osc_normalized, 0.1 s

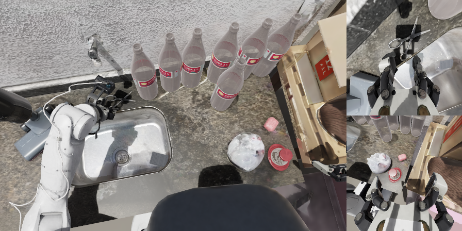R 252 -445 344, 76 31 -57, 39 -92 1, 120. L 516 246 184, 45 -23 -86, -53 -84 -6, 42. Camera 190 30 1053, 30 -3 -95, -10 -99 0

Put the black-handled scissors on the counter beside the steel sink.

[0.000, 0.000, 0.000, 0.000, 0.000, 0.000, -1.00, -0.002, -0.011, -0.014, -0.007, 0.000, 0.000, 0.30]
